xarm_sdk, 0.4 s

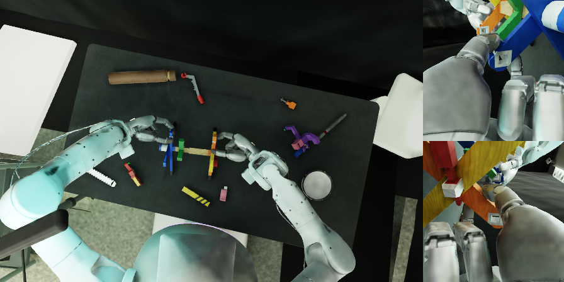R 409 9 117, -25 94 -22, -73 -4 68, 23, tips -48 -80 197, -46 -112 198, -27 -79 96, -7 -82 91, 12 -87 82. L 420 162 137, -31 -88 -35, 71 3 -71, 27, tips -51 76 194, -50 115 195, -26 78 96, -7 82 92, 11 86 82. Camera 381 10 1287, 4 1 -100, 16 -99 0
right.set_servo_cartesian([409.3, 9.1, 116.7, 107.8, 44.5, -152.2])
right.set_gripper_position(208)
right.move_thumb(-48.2, -80.2, 197.4)
right.move_index(-45.6, -111.9, 198.0)
right.move_middle(-27.1, -78.7, 95.9)
right.move_ring(-6.7, -81.7, 91.3)
right.move_little(12.3, -87.0, 82.0)
left.set_servo_cartesian([419.6, 161.9, 136.6, -116.6, 37.7, 143.5])
left.set_gripper_position(241)
left.move_thumb(-50.7, 76.5, 194.4)
left.move_index(-50.4, 114.8, 195.0)
left.move_middle(-26.4, 78.4, 96.4)
left.move_ring(-7.0, 81.7, 91.7)
left.move_little(11.3, 86.2, 82.2)

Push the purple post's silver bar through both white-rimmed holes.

right.set_servo_cartesian([405.5, 14.9, 114.3, 107.8, 44.5, -153.5])
right.set_gripper_position(0)
right.move_thumb(-48.2, -79.9, 197.5)
right.move_index(-45.4, -111.2, 197.8)
right.move_ring(-6.6, -81.6, 91.4)
left.set_servo_cartesian([419.2, 167.1, 134.7, -116.7, 37.6, 142.4])
left.set_gripper_position(0)
left.move_thumb(-50.8, 76.4, 194.4)
left.move_middle(-26.3, 78.3, 96.5)
left.move_ring(-7.0, 81.6, 91.8)
